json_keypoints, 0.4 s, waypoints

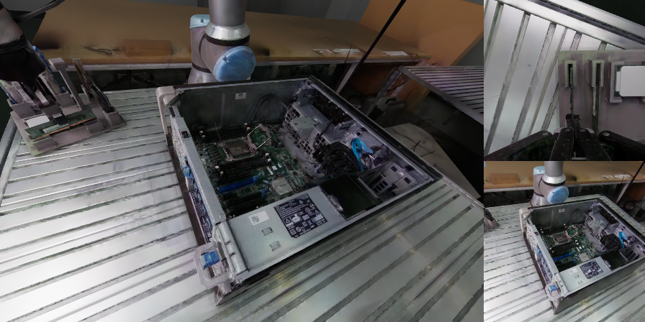R 155 -421 67, -2 6 -100, -93 -36 0, 2. Camera 661 -230 409, -55 38 -74, 42 90 15
{"arm": {"points": [158.2, -429.0, 187.1, 165.5, -417.5, 67.4, 145.4, -425.2, 67.4]}}

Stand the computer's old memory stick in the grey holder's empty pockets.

{"arm": {"points": [159.6, -430.7, 181.6, 166.0, -420.0, 61.8, 147.3, -427.1, 61.8]}}
